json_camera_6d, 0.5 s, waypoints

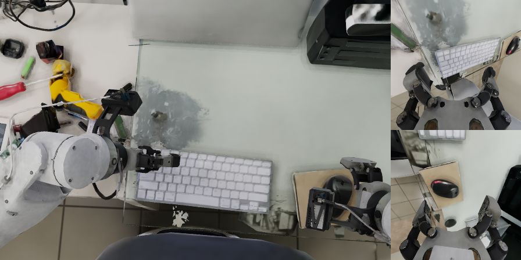R 289 116 813, -20 -10 98, 8 -99 -9, 120. L -89 52 843, 47 3 88, 88 9 -47, 120. Camera 915, 0 -22 -98
{"right": {"position": [0.289, 0.116, 0.813], "rotation": [-0.977, -0.066, -0.203, 0.085, -0.993, -0.086], "gripper": 0.120}, "left": {"position": [-0.089, 0.052, 0.843], "rotation": [0.096, -0.995, -0.017, 0.880, 0.093, -0.466], "gripper": 0.120}}

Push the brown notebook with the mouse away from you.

{"right": {"position": [0.286, 0.132, 0.834], "rotation": [-0.986, 0.015, -0.169, -0.003, -0.998, -0.068], "gripper": 0.120}, "left": {"position": [-0.078, 0.057, 0.856], "rotation": [0.101, -0.994, 0.040, 0.876, 0.070, -0.477], "gripper": 0.120}}
